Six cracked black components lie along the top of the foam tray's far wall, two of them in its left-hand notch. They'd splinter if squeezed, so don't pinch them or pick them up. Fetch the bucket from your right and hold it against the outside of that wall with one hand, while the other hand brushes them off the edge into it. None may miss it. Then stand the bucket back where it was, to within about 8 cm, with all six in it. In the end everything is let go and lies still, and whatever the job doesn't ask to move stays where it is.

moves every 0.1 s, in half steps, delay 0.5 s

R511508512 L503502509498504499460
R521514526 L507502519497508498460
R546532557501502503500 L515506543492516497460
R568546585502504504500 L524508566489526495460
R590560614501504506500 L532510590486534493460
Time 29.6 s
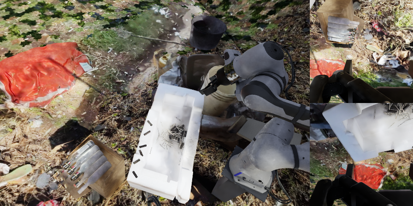C556 R556681395462587529441501420089e667639293 L449679248460587528443500418089e579638173

R602570629501504506500 L536508605484540492460
R607574635503504507500 L538506613482542491460
R607576640504504505500 L539506616482544491462
R607578640502504504500 L539506616482544488472
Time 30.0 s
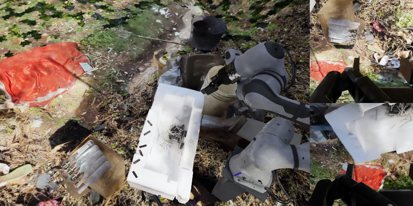C556 R561684400461587529439499421089e667638293 L450680251461588527439498421057e577636172

R607578640503504502500 L539506616482544488482
R608574645502504501500 L539506616480544487491
R609572651502504501500 L539506616478544486500
R605572653502504501500 L540506615478544486500
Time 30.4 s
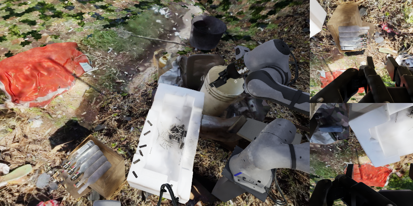C556 R574693415458586529437496422089e664635295 L455683263467590527427493432024e570632171

R604572655500504500500 L539506616480544487500
R603574653500504500500 L539506616480544487500
R603574656502504501500 L541506616479544489500
R604578655503504499500 L541506616477544487500
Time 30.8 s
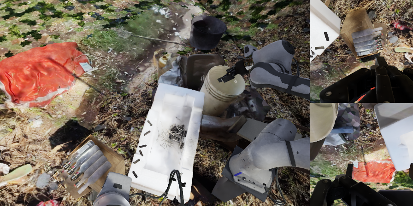C556 R591705433455584531434493425089e662628305 L460685278475593525414490450000e559624175

R604578652503504499500 L543506617477544487500
R603580649503504502500 L540506617478544486500
R601580648503504502500 L539506619478544486500
R598584646504504505500 L539506619480544487500
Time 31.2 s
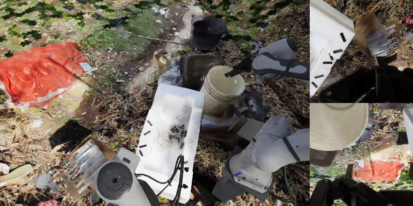C556 R607717453454583531432490427089e662624325 L466687293483596521405490470000e548616183

R594590645503504509500 L539506619480544487500
R586594635502502511500 L539506612480540487500
R580600626502500511500 L537504603482538488500
R561586604502498511500 L529500584483530489500
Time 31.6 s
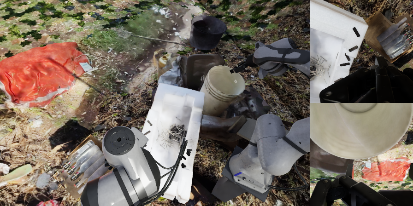C556 R623730472454583532430489429089e664626346 L471690309490599514401491492000e538612196

R547570586503498509500 L522496565487524491500
R525544560503496507500 L514492540490514493500
R514522540 L507488522493508496500
R509508527 L506486509495506497500
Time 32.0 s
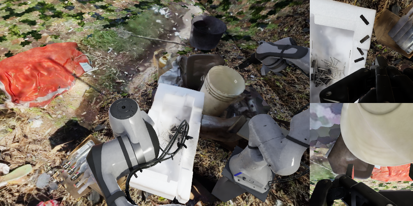C556 R637742490455583535427489433089e669636362 L477692324495600506401494513000e529611211

R507502519 L505484503497504498500
R506502516 L507484500
R506504513 L507486500
R504504512 L507488500
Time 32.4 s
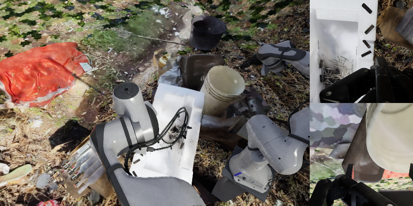C556 R644752499452580535427485433089e675648370 L479694333498600501403498523000e525612221

R504504512 L507488500
R505504511 L507488500
R507504512 L507488500
R507504512 L507488500
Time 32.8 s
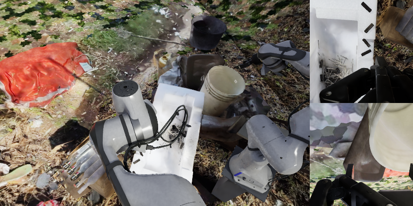C556 R644752501451580536427485433089e676650371 L479694333499600501403499523000e524612222

R507504512 L506490502
R505504511 L506494502
R505506511 L503498502
R505506511
R503506509
R503506509
R503506509
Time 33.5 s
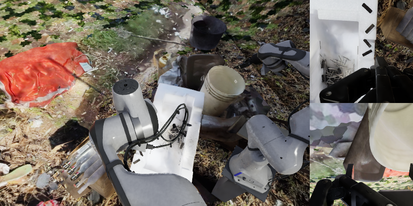C556 R644752501451580535427485433089e676650371 L480692333499600500403499524000e524612222

R503506509
R503518507500498500469
R499530504500498500469
R496552499500500500460
R492568497500500500468
R492574502502500501477
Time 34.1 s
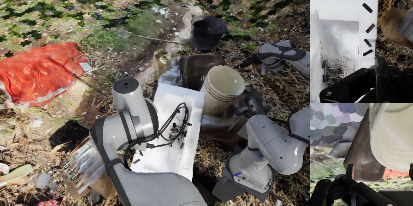C556 R644752501451580535428486432089e676651372 L480692333499600499403500525000e524612223

R491576506504502501486
R491572511504502501495
R491568513
R493558514
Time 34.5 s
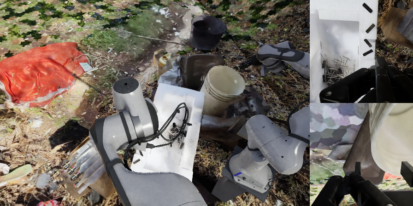C556 R644756500451580534428485432063e677653373 L480692333499600499403500525000e524612223

R496548517506502499500
R500530514506502499487
R503514514506504499487
R506500513506504499460
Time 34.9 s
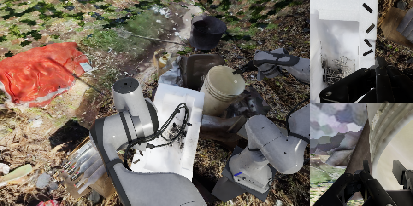C556 R642769499450581532429484432044e678659376 L480692333499600499403500525000e524612223

R507492512506504499468
R507490512504502498469
R505490511504502498477
R504490508504502498487
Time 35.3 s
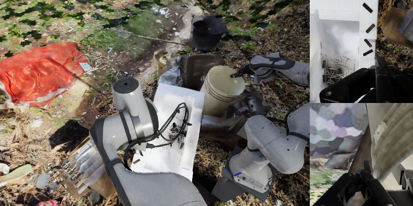C556 R641776499450580532429483431033e679664378 L480692333500600500403500525000e524612223

R501490506504502498494
R504472505501502503494
R504454505497502505494
R504428505492502509494
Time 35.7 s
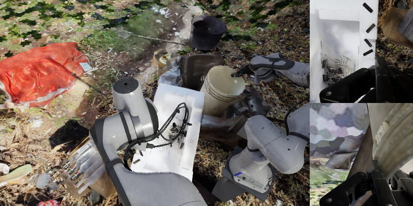C556 R641776500450580533429484432007e679664379 L480692333500600500403500525000e524612223

R504404505490502512494
R504386505491504513494
R502374501490506512494
R497382498492506509494
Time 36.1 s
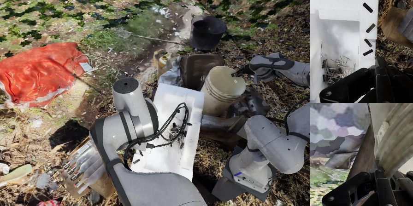C556 R641776500450580533429484431006e679664379 L480692333500600500403500525000e524612223

R492396495492508509494
R489424495495508508494
R487448494495508508494
R486468493495508508494
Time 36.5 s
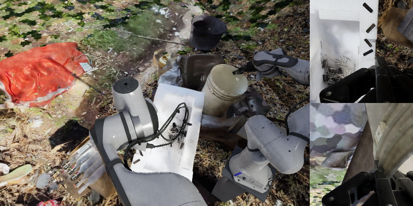C556 R642769501447580529431480430007e679663378 L480692333500600500403500525000e524612223

R486480493495508508494
R486480493495508508494
R487476494495508508494
R487472498497508508494
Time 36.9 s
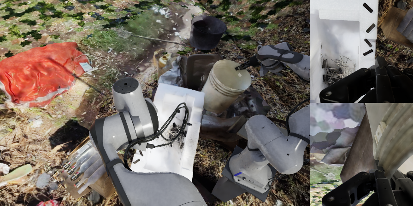C556 R643760502447580528432479430007e679659376 L480692333500600500403500525000e524612223

R486470500497508508494
R486470500497508508494
R486470500497508508494
R487468501497508508494
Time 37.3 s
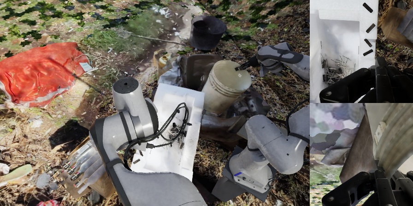C556 R643761501447580527432479430007e679659376 L480692333500600500403500525000e524612223

R487468501497508508494
R487470501497508508494
R487470501497506508494
R488470500497506508494
R488470500498506506494
R488470500498506506494
R488456500498508506494
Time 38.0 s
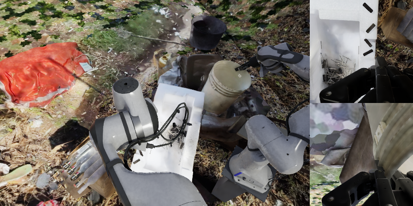C556 R643761501447580527432478430007e679659376 L480692333500600500403500525000e524612223

R487444498498510503494
R483414496497512501494
R483390493498514496494
R469366492497516491494
R458354487496518488494
R434364488494518487494
R417380488494516487494
R391408495495514489494
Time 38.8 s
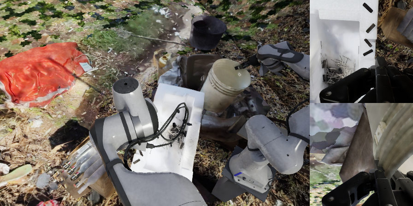C556 R642756502447580529430478432007e677656375 L480692333500600500403500525000e524612223

R374432506497512491494
R348456520497510493494
R333470529501508496494
R327480537501506496494
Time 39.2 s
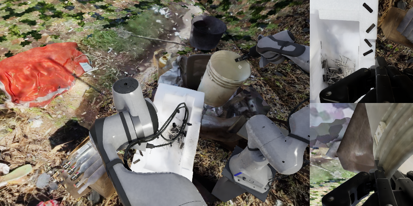C556 R634738503453583531426482435007e671646373 L480692333500600500403500525000e524612223

R328484543502506494494
R334484549502506494494
R338478557503506495494
R338474561505506496494
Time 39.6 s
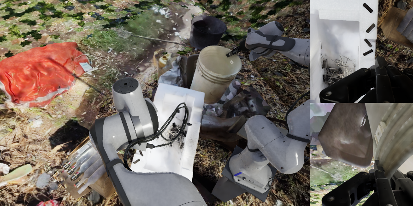C556 R616731504456585529425483436007e662639375 L480692333500600500403500525000e524612223

R335474566506506499494
R331476568504506501494
R327480571503504502494
R326482572
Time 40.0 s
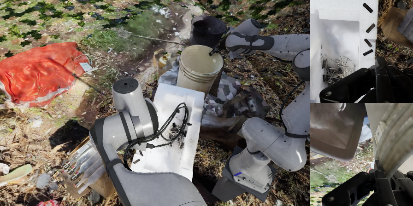C556 R588732507457586527426484435007e651639384 L480692333500600500403500525000e524612223

R326484572503504502494
R324482571503502502494
R324482568
R320484556502500504494
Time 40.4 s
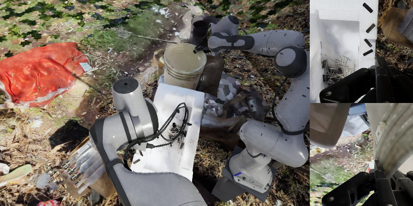C556 R559731513460587528426487434007e635643394 L480692333500600500403500525000e524612223

R319486546502498504494
R321492521502492504494
R323496503502490504494
R334502472502484504494
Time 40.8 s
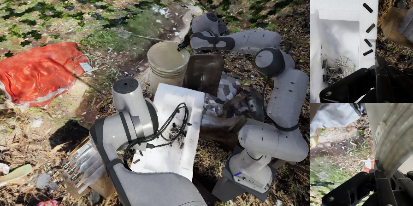C556 R532732518461588527428488432007e619652402 L480692333500600500403500525000e524612223

R344506453504480505494
R362508426504476505494
R377508407504472505494
R394506388503468507494
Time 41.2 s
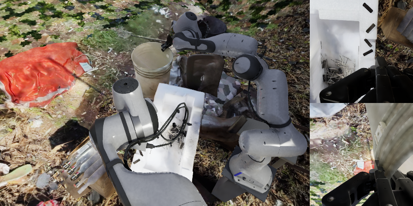C556 R508734518460589524431489428007e604663406 L480692333500600500403500525000e524612223

R404504373504464508494
R410506360503462509494
R416506351503462509494
R421506347504462508494 L505508511
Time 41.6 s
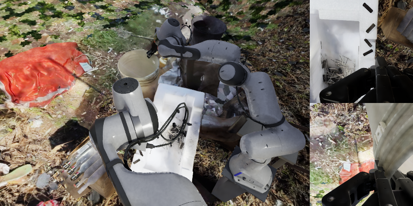C556 R485740507459589519440489421007e591672405 L480692333500600500403500525000e524612223

R425506348504462508494 L510516521
R429504353504462508494 L524532544
R433506358504462508494 L536550569
R433506365503462509494 L547566593
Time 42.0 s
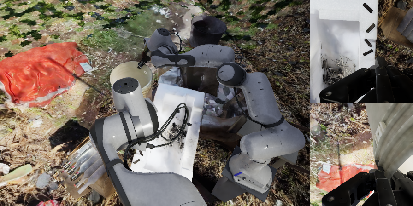C556 R468749484456589509457488410007e588672404 L480692333500600500403500525000e524612223

R431510371503462509494 L553574609
R430512377501464510494 L554576619
R431514383501464510494 L551574622499498502500
R432514386500464512494 L546572623
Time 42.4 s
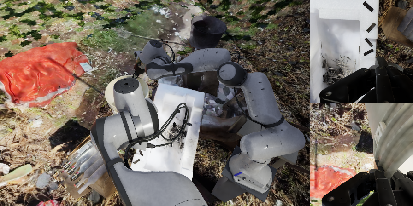C556 R458755461455590500476488404007e587672403 L482695336500600500403500526000e523613225

R434514390500466512494 L543572624
R437510399501468510494 L539568619500498507500
R442506407501470510494 L537566615500498507500
R451496429499476509494 L529552598501498506500
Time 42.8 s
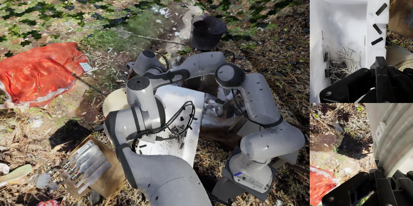C556 R451761444457590493492488401007e584673403 L490704347502600500403501526000e521615233

R458488451499482509494 L521540581501496506500
R469478477499490509494 L508522558501496506500
R476472496500496507494 L500510540500496507500
R481468504500498507494 L496502528500498507500
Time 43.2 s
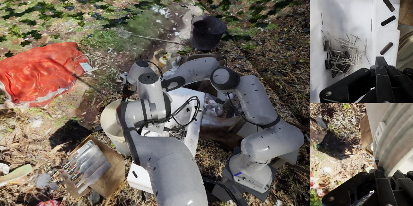C556 R443769426458589485510488401007e579678401 L497715361502600500404502527000e518621246

R482466505500500507494 L496498521500498507500
R482464502498500506494 L499498516500498507500
R483466501 L500500514498498506500
R483466501 L498502513498498506500
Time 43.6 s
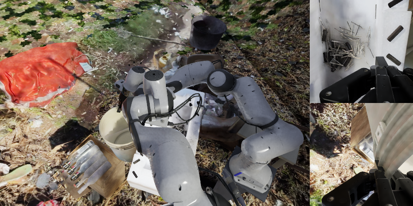C556 R440772417458589481519488403007e576681400 L501721370503600500404503527000e516626254

R483466501 L498502513498498506500
R483466501 L498502513498498506500
R486470500 L498502513498498506500
R491480499 L498502513498498506500
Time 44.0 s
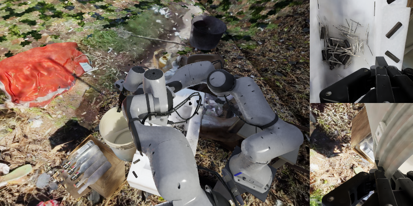C556 R440772418458589481520489403007e576681400 L501721371503600500404503527000e516627255

R498492499 L502502511498498506500
L503502507
L503502502
hold
hold
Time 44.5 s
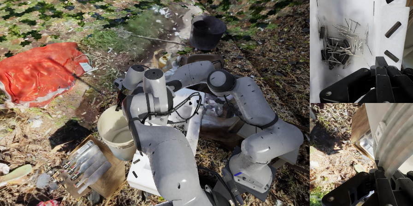C556 R437769418456588481520489403007e576681400 L500721371502600501404502526000e516627255

hold
hold
hold
hold
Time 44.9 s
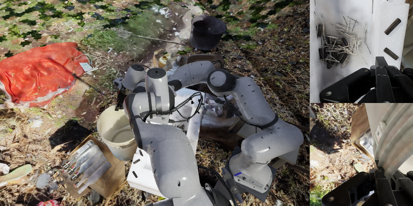C556 R437768418456588481520488403007e576681400 L501721373500600501403500526000e516628257

hold
hold
hold
hold
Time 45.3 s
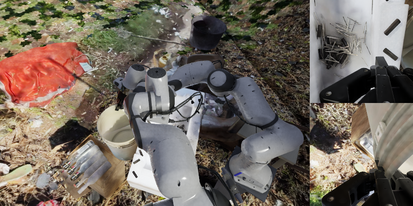C556 R437768419456588481520488403007e576681400 L501721373500600500403500526000e516628257

hold
hold
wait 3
R503498502 L503510502
R508500503 L508522503
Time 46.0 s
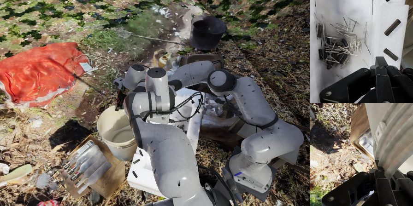C556 R438768418456588480520488403007e576681400 L501721373500600500403500526000e516628257

R514500504503502499494 L513540506
R517500504 L518558509
R518500505 L520568513
R518498505 L522574517
R518496505 L519566515
R517494504506504499494 L517556511
R517494504506504499494 L498542511
R517494504506504499494 L481532511
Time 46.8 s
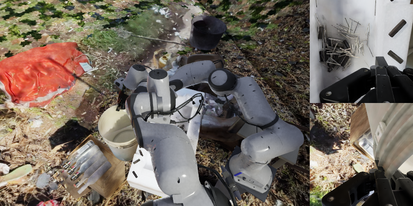C556 R439769418456588480520487403007e578681401 L503726373500600498403500526000e516630258

R517494504504506498494 L461524512
R516494505504506498494 L447516515
R513494506505506496494 L436510520
R513496506505506496494 L431504524506502499500
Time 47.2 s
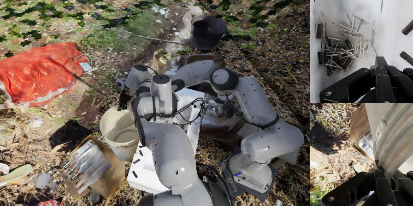C556 R441769418456587480521488403007e580681402 L506736375500600497403501526000e516633262

R510496507505506496494 L431502529506504499500
R508496505504506498494 L432502527506504499500
R507496507504506498494 L433502525
R507496507504506498494 L434502524
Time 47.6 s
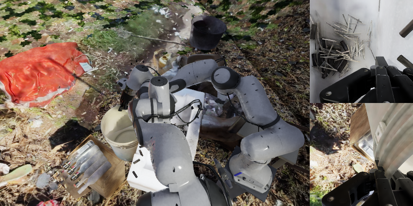C556 R442769418455587480521488403007e581680403 L502738375500600497403500525000e515634264

R507496507504506498494 L434502521
R506496506504506498494 L434502521
R506496506504506498494 L452482514
R506496506504506498494 L468464508
